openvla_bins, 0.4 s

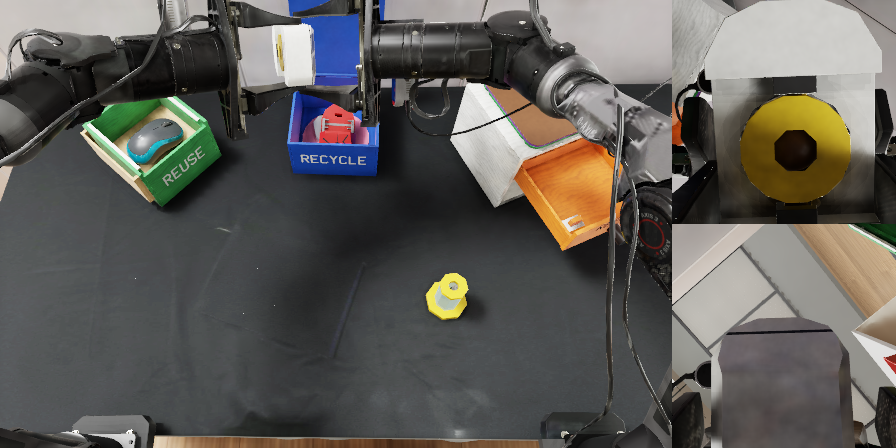R -32 -198 573, -96 -7 26, 5 90 43, 76. L -51 -187 545, 87 -24 43, -4 -90 -43, 60. Camera 718, -3 -44 -90

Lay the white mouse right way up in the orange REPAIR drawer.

123 128 129 128 128 128 194 128 128 128 128 128 128 124
